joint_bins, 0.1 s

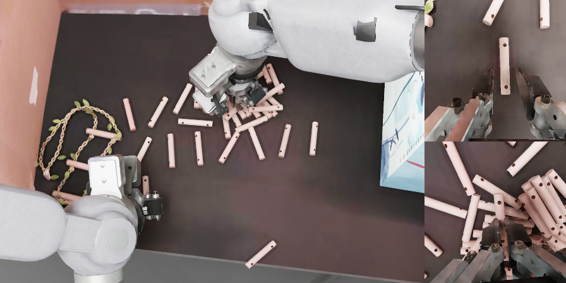R joints 30 75 -96 71 20 -10 -54, 522 -57 28, 1 0 -100, 76 64 1, 8. L joints -32 -57 111 -119 -134 -20 -45, 379 114 19, 40 -12 -91, -5 -99 11, 24. Camera 105 27 1014, 34 -3 -94, -10 -100 0

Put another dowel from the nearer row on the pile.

127 128 128 127 128 128 128 0 130 129 127 128 130 129 127 70
